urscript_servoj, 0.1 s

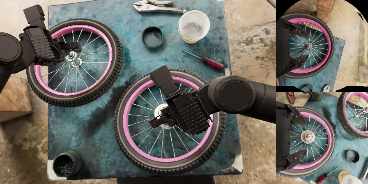R joints -54 -48 72 -114 -138 44 -70, 334 -83 139, 8 19 -98, 34 -93 -15, 104. L joints -84 28 -99 -50 136 45 48, 615 244 134, 28 9 -96, 18 -98 -4, 81. Camera 294 -57 854, 17 9 -98, -17 -98 -12
servoj([-0.9470, -0.8330, 1.2540, -1.9894, -2.4112, 0.7758, -1.2233]) # right
rq_move(9) # right
servoj([-1.4605, 0.4826, -1.7200, -0.8672, 2.3820, 0.7853, 0.8333]) # left
rq_move(63) # left

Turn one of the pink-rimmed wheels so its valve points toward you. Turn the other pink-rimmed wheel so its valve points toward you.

servoj([-0.9951, -0.9146, 1.2143, -2.1127, -2.5482, 0.7568, -1.3120]) # right
rq_move(1) # right
servoj([-1.5026, 0.6212, -1.6703, -1.1246, 2.4788, 0.7397, 1.0042]) # left
rq_move(0) # left
